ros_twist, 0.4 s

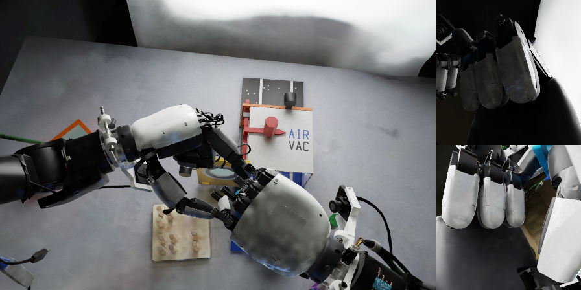R 295 15 229, -9 61 -79, -35 -76 -55, 7, tips 46 88 65, 49 55 69, 28 75 5, 41 72 -10, 52 72 -28. L 317 45 228, -51 -86 -4, 84 -50 20, 54, tips 34 -110 76, 35 -30 78, 22 -73 10, 36 -72 -4, 50 -71 -18. Camera 163 20 731, 40 9 -91, 21 -98 0

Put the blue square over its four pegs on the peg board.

right_twist: {linear: {x: 0.001, y: 0.000, z: 0.000}, angular: {x: 0.00, y: 0.00, z: 0.00}}
right_gripper: {position: 0.000}
right_thumb: {thumb_x: 0.000, thumb_y: 0.000, thumb_z: 0.000}
right_index: {index_x: 0.000, index_y: 0.000, index_z: 0.000}
right_middle: {middle_x: 0.000, middle_y: 0.000, middle_z: 0.000}
right_ring: {ring_x: 0.000, ring_y: 0.000, ring_z: 0.000}
right_little: {little_x: 0.000, little_y: 0.000, little_z: 0.000}
left_twist: {linear: {x: -0.016, y: -0.024, z: -0.014}, angular: {x: 0.00, y: 0.04, z: 0.01}}
left_gripper: {position: 0.060}
left_thumb: {thumb_x: 0.000, thumb_y: 0.000, thumb_z: 0.000}
left_index: {index_x: 0.000, index_y: 0.000, index_z: 0.000}
left_middle: {middle_x: 0.000, middle_y: 0.000, middle_z: 0.000}
left_ring: {ring_x: 0.000, ring_y: 0.000, ring_z: 0.000}
left_little: {little_x: 0.000, little_y: 0.000, little_z: 0.000}
